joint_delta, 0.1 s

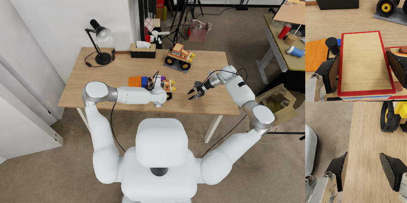R joints 38 38 -78 64 52 -2 -80, 552 -218 147, -3 64 -77, 100 5 0, 48. L joints -49 -73 88 -100 -140 -12 -65, 652 16 186, 81 5 -58, 5 -100 -1, 63. Camera -171 20 1177, 55 2 -84, 2 -100 -1

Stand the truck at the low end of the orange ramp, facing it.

R500500500500500500500501 L500500499501498502500477
